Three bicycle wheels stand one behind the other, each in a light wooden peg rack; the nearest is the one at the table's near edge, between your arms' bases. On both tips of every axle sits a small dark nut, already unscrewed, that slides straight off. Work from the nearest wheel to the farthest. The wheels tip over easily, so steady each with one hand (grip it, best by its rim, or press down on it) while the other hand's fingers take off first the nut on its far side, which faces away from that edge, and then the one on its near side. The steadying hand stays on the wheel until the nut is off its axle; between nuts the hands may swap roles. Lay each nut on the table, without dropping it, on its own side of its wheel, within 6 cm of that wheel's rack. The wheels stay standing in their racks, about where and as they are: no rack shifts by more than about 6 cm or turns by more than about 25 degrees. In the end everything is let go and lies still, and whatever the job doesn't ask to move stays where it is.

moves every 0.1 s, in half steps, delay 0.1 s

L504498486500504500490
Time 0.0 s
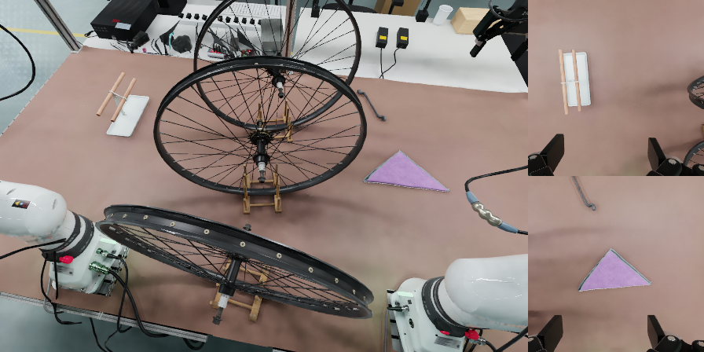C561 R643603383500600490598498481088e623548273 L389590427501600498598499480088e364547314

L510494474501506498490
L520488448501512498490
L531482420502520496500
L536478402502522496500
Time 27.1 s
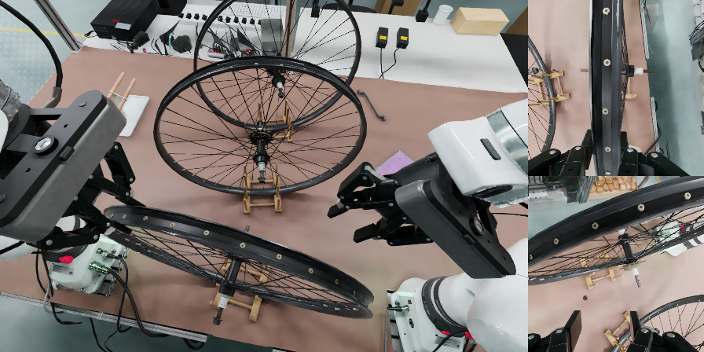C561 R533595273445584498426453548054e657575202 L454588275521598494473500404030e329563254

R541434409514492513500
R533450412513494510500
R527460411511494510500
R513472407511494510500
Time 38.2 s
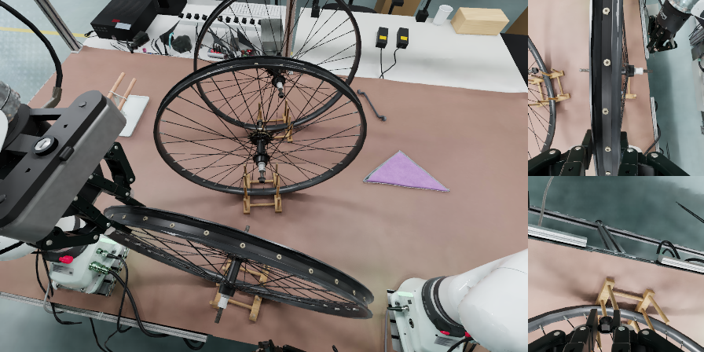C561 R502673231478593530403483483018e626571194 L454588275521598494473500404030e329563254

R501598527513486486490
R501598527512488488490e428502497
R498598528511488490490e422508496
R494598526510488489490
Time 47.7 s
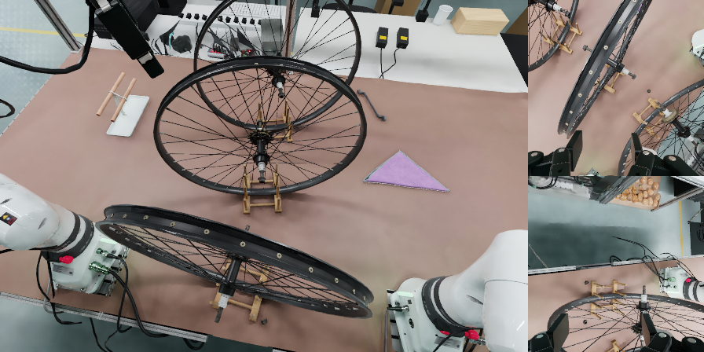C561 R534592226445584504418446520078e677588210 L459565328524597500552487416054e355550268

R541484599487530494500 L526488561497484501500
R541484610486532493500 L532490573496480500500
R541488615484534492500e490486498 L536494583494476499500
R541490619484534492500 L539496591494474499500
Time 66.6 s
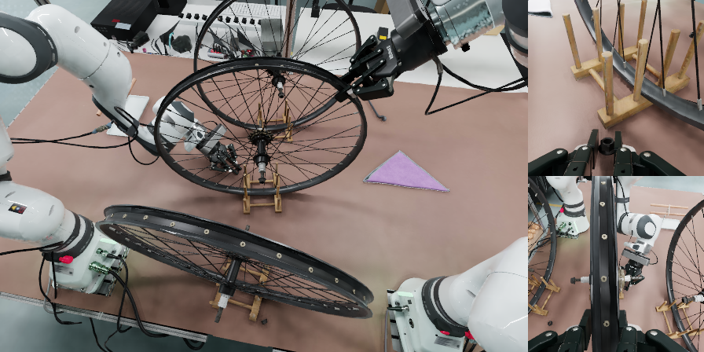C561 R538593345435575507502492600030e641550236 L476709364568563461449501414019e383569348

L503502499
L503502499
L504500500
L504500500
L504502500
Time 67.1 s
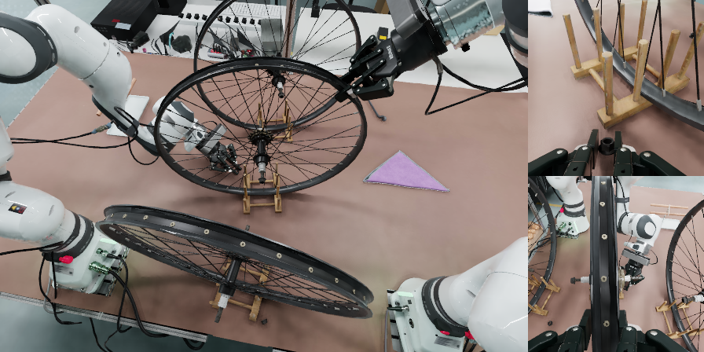C561 R538593345435575507502492600030e641550236 L476709364568563461450501414019e383569348

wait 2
L504506500
L504512500
L504512500
L504512500
R502500501498500499540 L504512500498500499526
R502500501498500499540 L504512500498500499526
R502500501498500499540 L504510500498500499526
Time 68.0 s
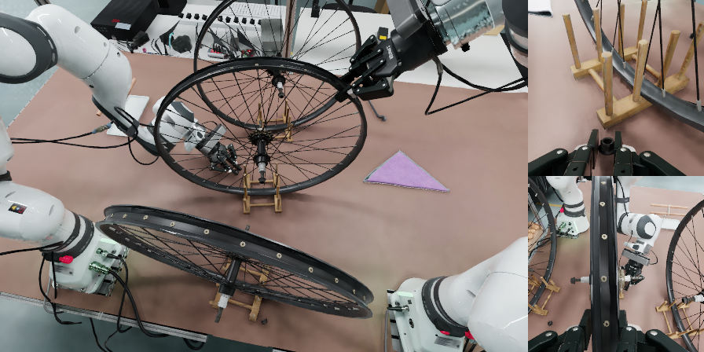C561 R538592346435575507502492600040e640550236 L476709364567563461450500414028e383569348

R501506498498500499538 L504510502498500499516
R503520493496500498525 L504508502
R502526490495500497511 L505508503
R502526490 L505508503
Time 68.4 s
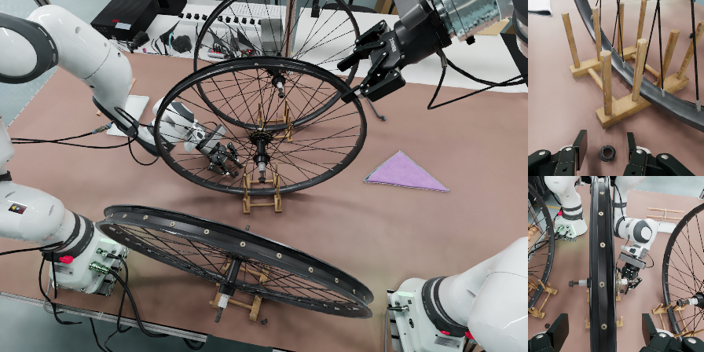C561 R538590346434575508502491600078e640550236 L476709364567562461450500414044e383569348

R502526490 L505508503
R502526490 L505508503
R502526492 L505508503
R503524493 L505508504
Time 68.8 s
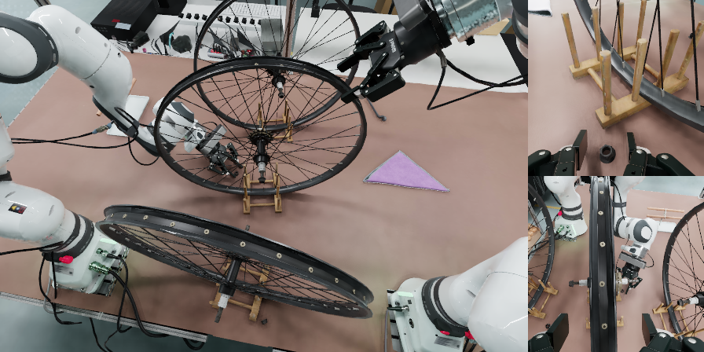C561 R538591346434575508503492600078e640550236 L476710364567562460450500414044e383569349

R503518495 L505506504
R502512496 L506504507
R513496495 L496490514
R525482494 L486478520
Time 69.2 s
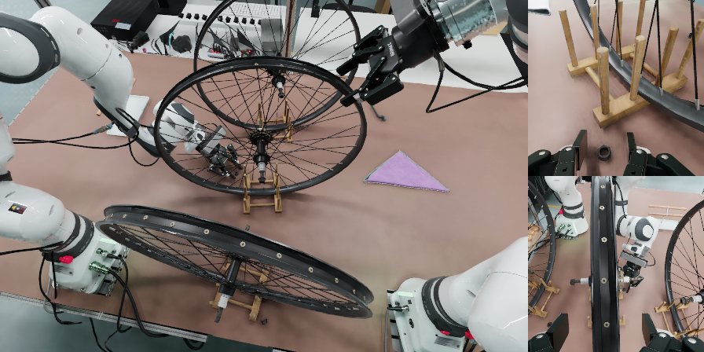C561 R538592346435575507502493600078e641550236 L476710363567562460450499414044e383569349

R540464490508492497500 L466456530502498501500
R551446486515484496500 L447434537503496504500
R548442474524476496500 L432418536504496506534
R542446462528470498500 L417410525505498509534
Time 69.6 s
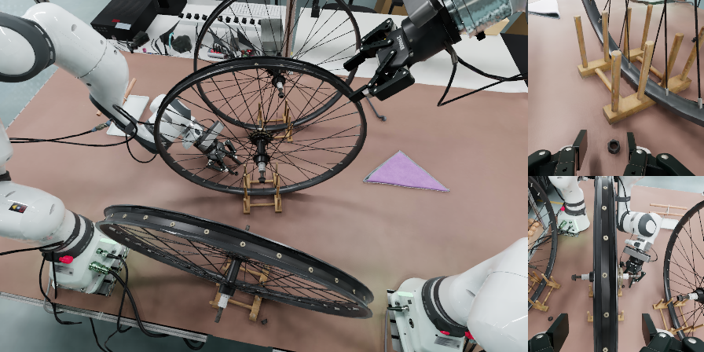C561 R543587345436576507498489599078e642551235 L473705369570561462453499412045e380566346

R533456458528470498500 L413414512504500511533
R523470451529468496476 L410416504504500511521
R512478446529466496476 L409418501504498511508
R505484443527466495477 L411424500504498511500
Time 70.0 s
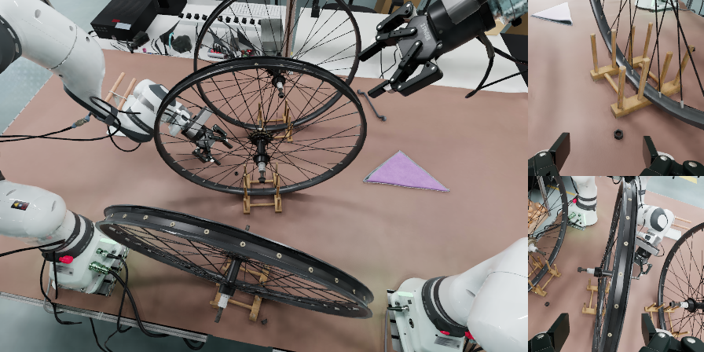C561 R547581341437577509484476596059e645553231 L464693373570562465456499410078e375558337

R496494438527466495495 L412422498504498511500
R491502436527466495500 L413420496505500509500
R489506435527466495500 L416422495503500508500
R484514435527466495500 L414422495503498508500
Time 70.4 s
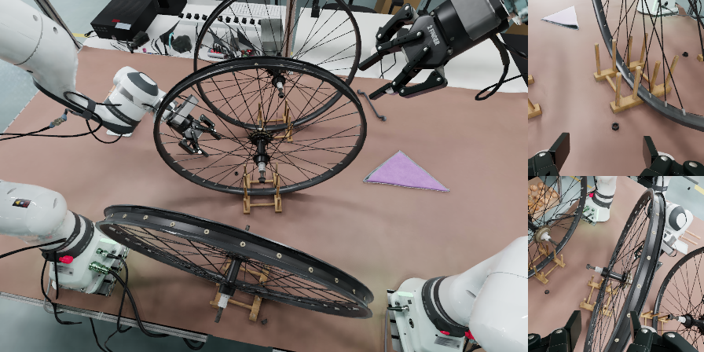C561 R545580334438578508469466589054e648554229 L455683375571563467459499409079e371552326

R480518435527464495500 L415420493503498508500
R478522439527466495500 L418422492505498509500
R473528445527466495500 L419420488505496509500
R469534450529466496500 L420418486505496509500
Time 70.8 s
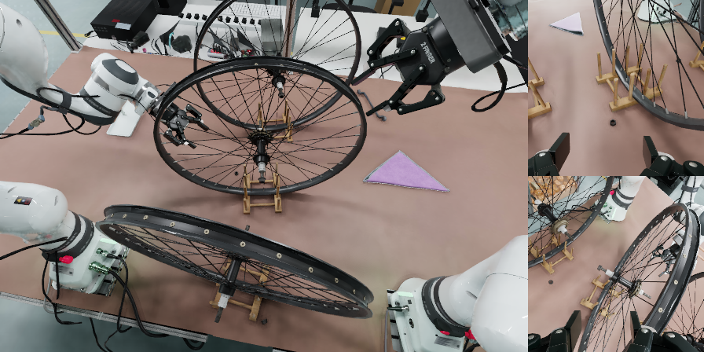C561 R542582326440580506454460579054e651556228 L446671376572563470461499408079e368548314

R466536455528466498500 L423420486503496508500
R463540461526466497500 L426416483503496508500
R463544462526468497500 L427416481503494508500
R464544468524470496500 L432418481503494508500
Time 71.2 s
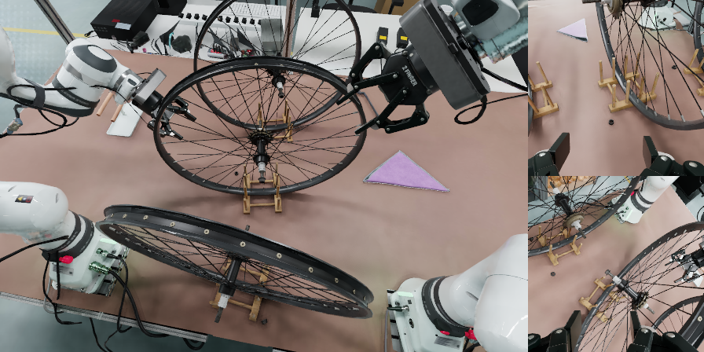C561 R536588321442582505441454566054e652556229 L439659376573562472465499406079e366545301

R462546473524470496500 L434416475503494508500
R459550478522472495500 L439414471501494507500
R459548483521472497500 L441418470501492507500
R456552490520474496500 L446416465501492507500
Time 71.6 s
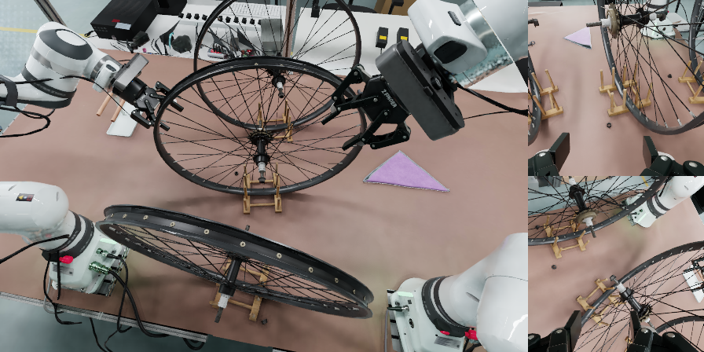C561 R531594317444583505432451554054e653556231 L433646375574561474468498405079e364546288

R453556496520474494500 L448416460502492505500
R453556500519476493500 L452420457500492504500
R452558504519476493500 L458422449500492504500
R451560505518476495500 L462422444500490504500
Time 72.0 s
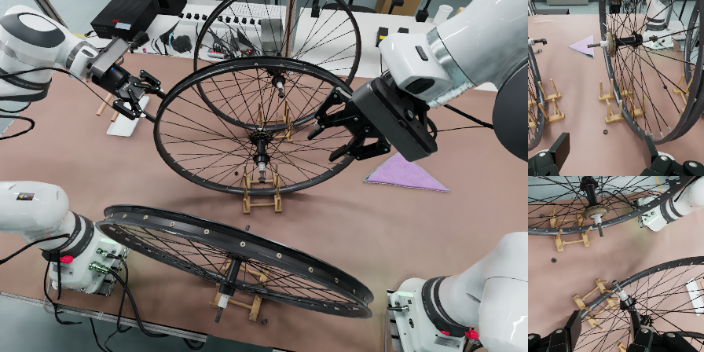C561 R526602316446584505425450542054e651555233 L429633370577559476472498404079e364548275

R453558506518476495500 L466428442500490504500
R453560506516476494500 L471430435500490504500
R452560508516476494500 L475432431500490504500
R454556509516478494500 L479440432500490504500
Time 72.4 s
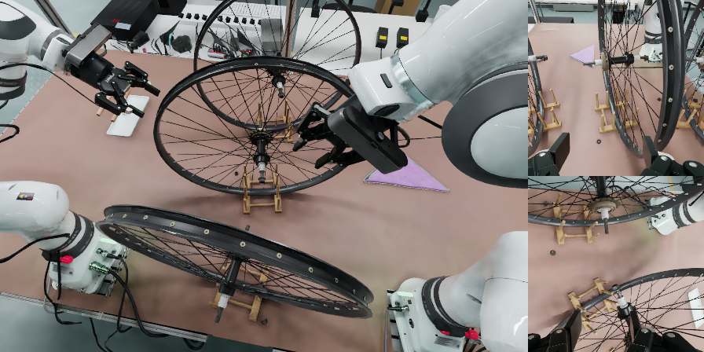C561 R520610316448586505419450531054e647552238 L428621363579557477475496403079e363552262

R450566512518476495500 L488444428500490504500
R446576512519474493500 L496448425499488502500
R444582511520472494500 L501450423500488500500
R441588512519470493500 L517462426499486497500
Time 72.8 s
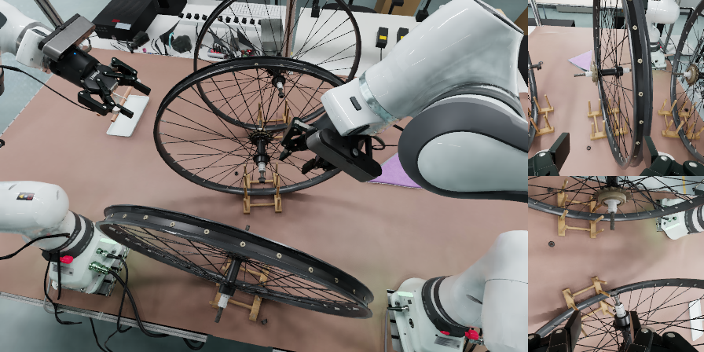C561 R513619317451587505415451519054e641549243 L428612353579557478478493403079e363559249

R441590512519470493500 L533474430498484495500
R445588514519470493500 L544486435498484495500
R459564512513478495500 L535498450499488497500
R464556511511484496500 L532512469502490501500
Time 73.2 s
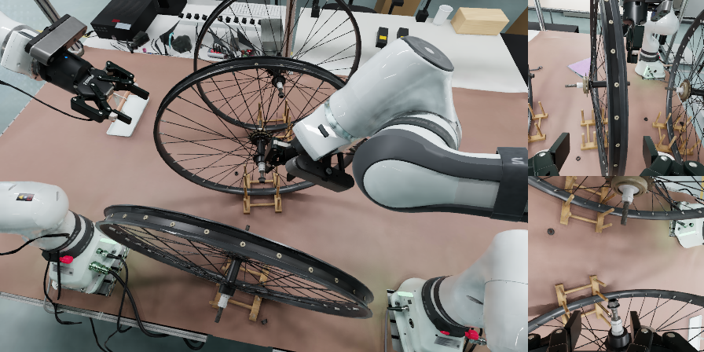C561 R506632318454588506412453505054e633547248 L434608344582554480482491402079e363568239

R469544510507488499500 L529520485504490502500
R469538510506490501500 L531522495504492502500
R472534509505490503500 L529522498504492502500
R474530508505492503500 L525518499503492499500
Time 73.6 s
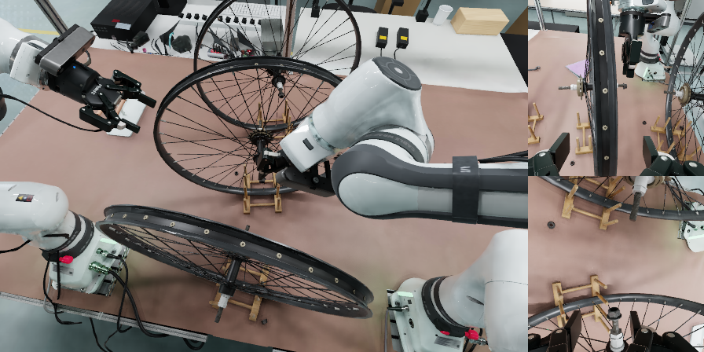C561 R503638319455589506411455500054e627546251 L438611341582554481484491402079e363571235

R475526506503494504500 L520514500503492499500
R478522505503494504500 L517512501504492500500
R480516504503494504500 L513508502504494502500
R480516504500496504500 L513508502504494502500
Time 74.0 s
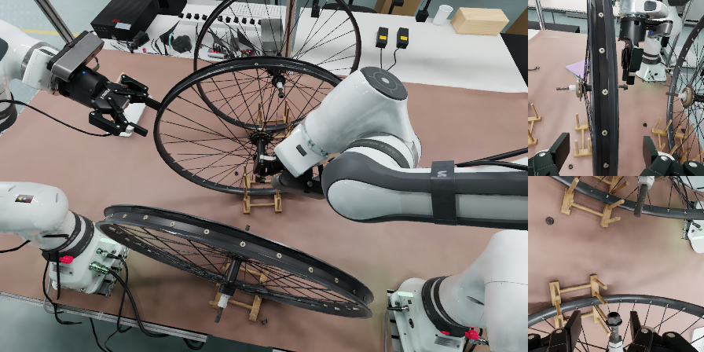C561 R502642319456589507410456498054e624546253 L441613341582554481484490402079e363571235

R479516503500496504500 L513508502504494502500e503520484
R479516503500496504500 L514508502504494500500e504520482
R479512503500496504500 L510508502504494500500
R481508502500496504500 L504506506505492503500
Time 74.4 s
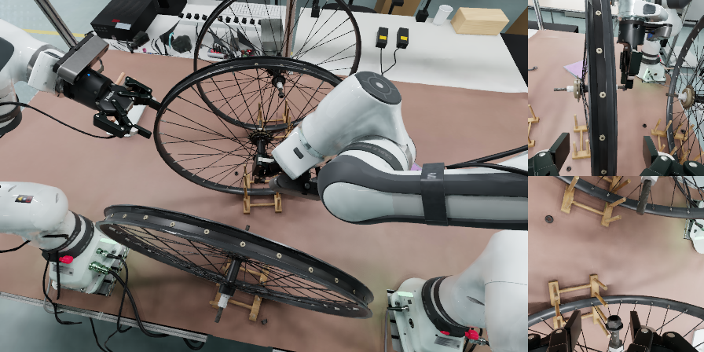C561 R501644319456590507410456498054e623546254 L443613340582553481483490402079e363572235

R483504503500496504500 L500504509505492503500
R484500501499496506500 L498502508506492501500
R484500501499496506500 L498500508506492501500
R486500502499496506500 L498500508506492501500
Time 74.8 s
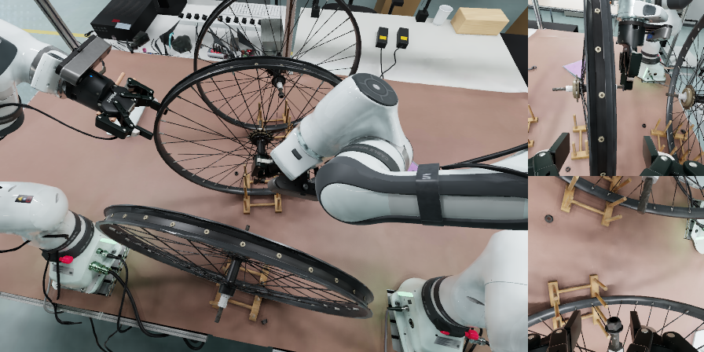C561 R501644319456590507410456498054e622546254 L443614340582554481483490402079e363572235

R486500502500498504500 L498500508506492501500
R486500502 L498500508506492501500
R486500502 L498502508506492501500
R486502502 L497502505504494502500
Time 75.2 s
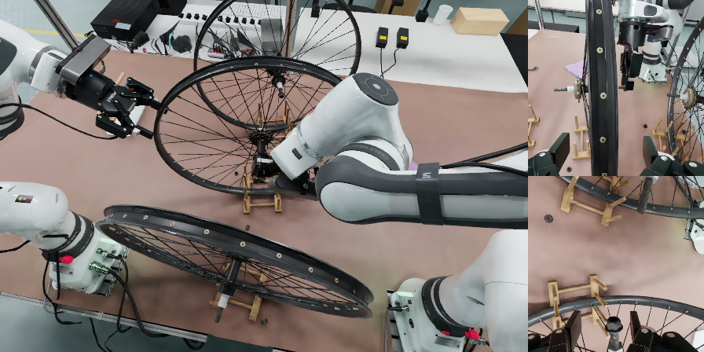C561 R501644319456589507410456498054e622546254 L443614341583554482485491402079e363572235

R486502502
R487502500
R488502501
R489500499
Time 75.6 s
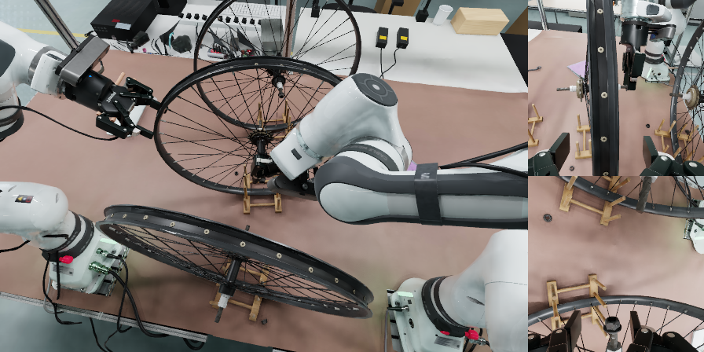C561 R500644320456589507410456497054e622546254 L443614341583554483486492401079e363573234

R489500499
R489500499
R489500499
R489500499
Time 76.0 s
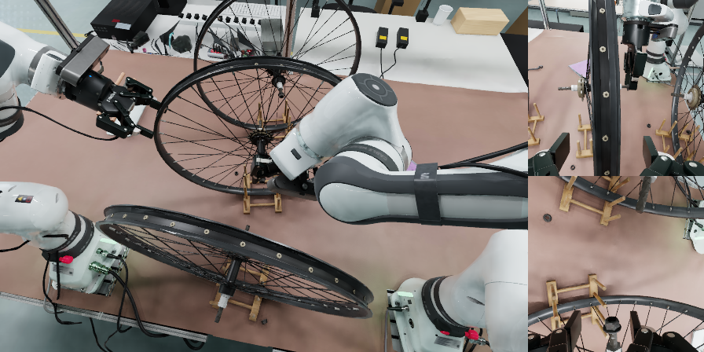C561 R500644320455589507411455498054e622546254 L443614341582554484486492401079e363573233

R491502500
R495502502
R496502503
hold
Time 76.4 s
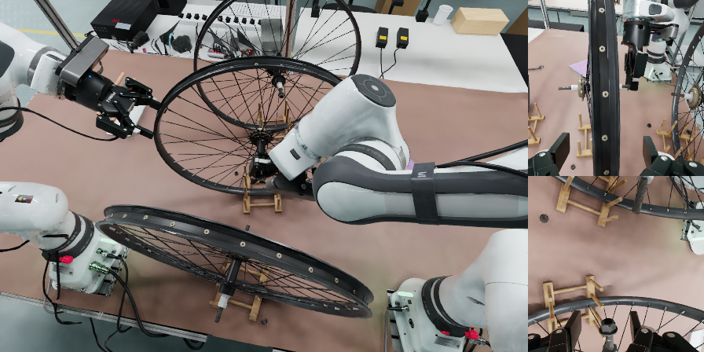C561 R499644319454589506411455497054e621546255 L443614341582554484487492401079e363574233

hold
hold
hold
R499498502 L500500500500500500460
R497496505 L500500500500500500460
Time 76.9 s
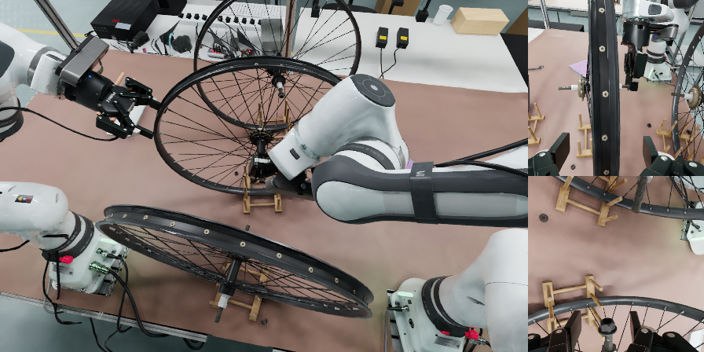C561 R499644320454589506411454497054e621546255 L443614341582554484487492401078e363574233

R498496504 L500500500500500500460
R498498504 L500500500500500500460
R500500500500498500460 L500500500500500500460
R500500500500498500460 L500500500500500500462
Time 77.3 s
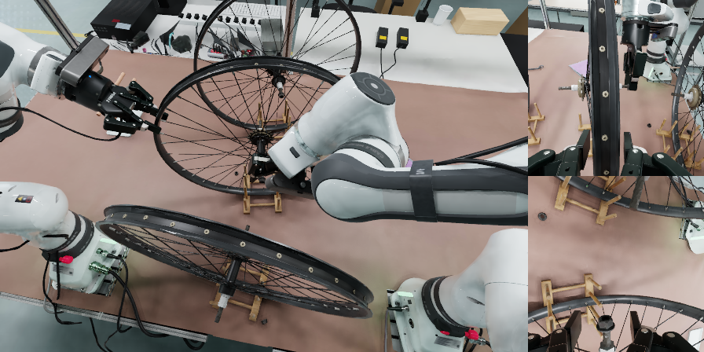C561 R498644320454588507411454497053e621546255 L443614341582554484487492401031e363574233

R501500498500498500460 L500500500500500500469
R501500498498500499465 L500500500500500500469
R501500498498500499481 L500500500500500500469
R501500498498500499481
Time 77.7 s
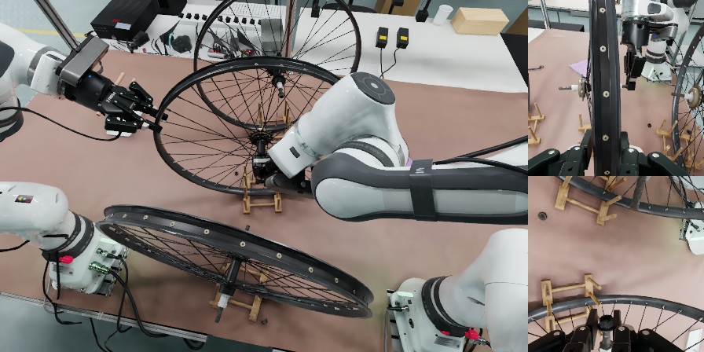C561 R498644320454588506411454496019e621546255 L443614341582554484487492401031e363574233

R503500499498500499481
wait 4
R501500483
R503500466
R504500460
R504500453
R504500449
R505500447
R509498449
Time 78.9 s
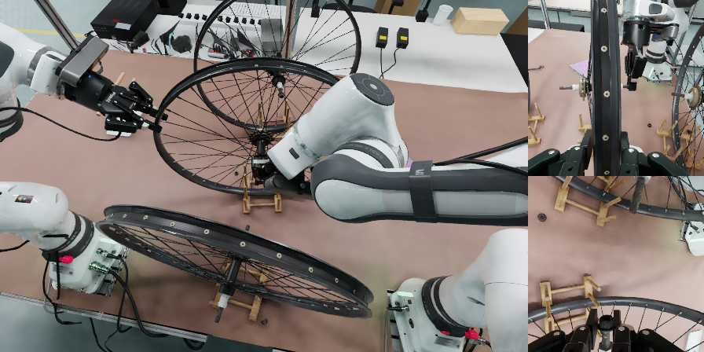C561 R498644319454588506411454496019e621546255 L443614341582554485487492401031e363574233

R511496450
R517488455
R521480457 Le512504499
R538474463501502498490 Le512504497
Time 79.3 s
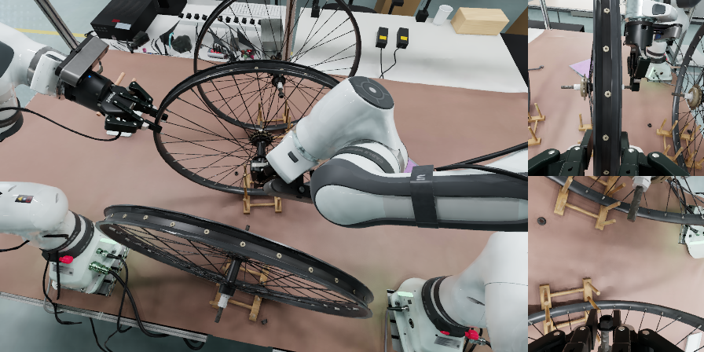C561 R497644317454588506411454496019e622546254 L443614341582554485487492401031e363574233

R554468470503502495490
R582482486507502490490
R606498500510504485490
R620514508513506482490
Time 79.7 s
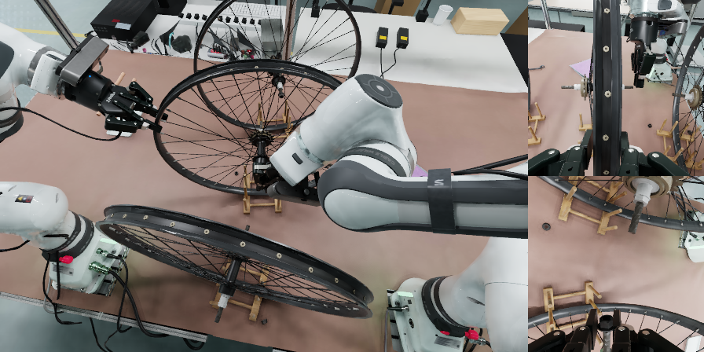C561 R502642315456589505410456494019e626546252 L443614341583554485487492401031e364574233

R623530512515506478490
R619540510517506477490
R615544510517506477490 L500500496
R608552511520508476490 L500500496
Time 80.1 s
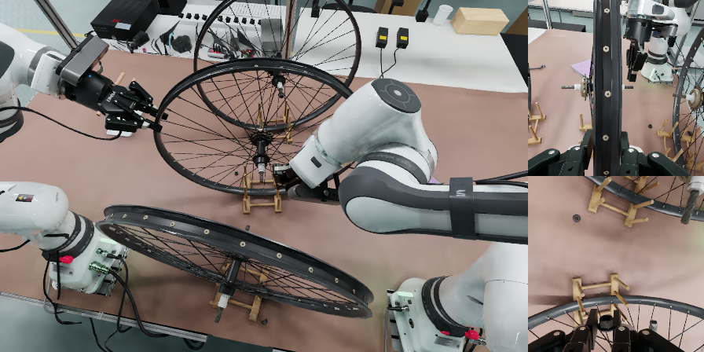C561 R515648318464593510407465493019e630546248 L443614342583554485488491401031e365574233

R603556516523508475490 L500500496
R596556517525508476490 L500500496
R584564520527506475490 L500500496
R572570521529506476490 L500500496
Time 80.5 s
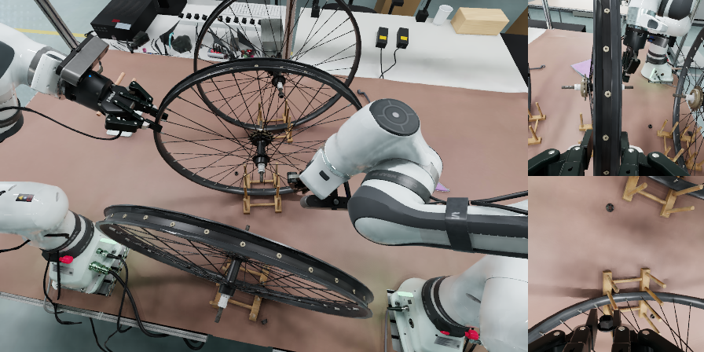C561 R527657321477595518403478492019e629547245 L443614342583554485488491401031e365574233

R563576521529504476490 L500500496e510504498
R542588518527502475490 L500500496e511504496
R524598514525500476490 L500500496
R510602511521498479490
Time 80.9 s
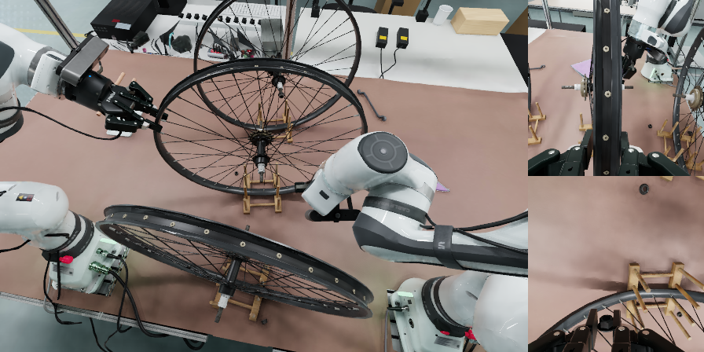C561 R534668323489595531401491490019e623546245 L443614341583554485488492401031e366575233

R488602503515496483490
R473600496510494487490
R461592493507492490490
R451588490503492495490
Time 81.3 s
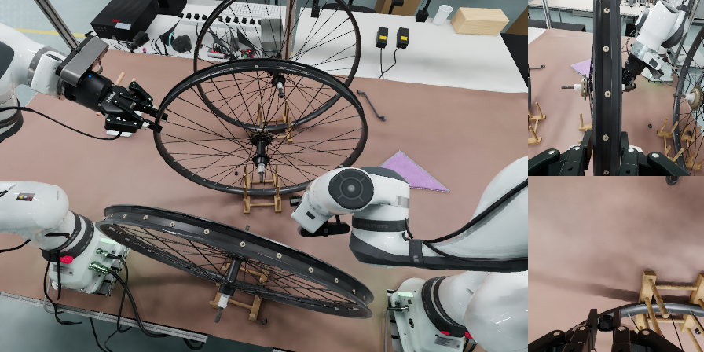C561 R532682322496593537401501487019e611546253 L443614341583554485488492401031e367575232

R448588489499490497490
R446588488497490501490
R453588491495492502490
R461584493492492503490
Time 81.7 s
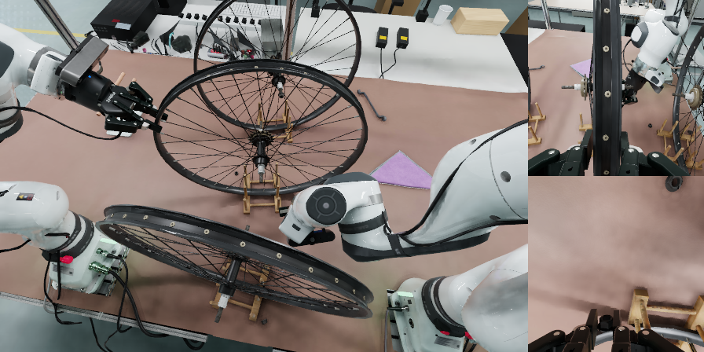C561 R526695320497593536402503482019e601549266 L443614341583554485487492401031e367575232

R469574496491494505490
R476562500493494506490 Le509502500
R482550500496496505490 Le509502500
R489532499
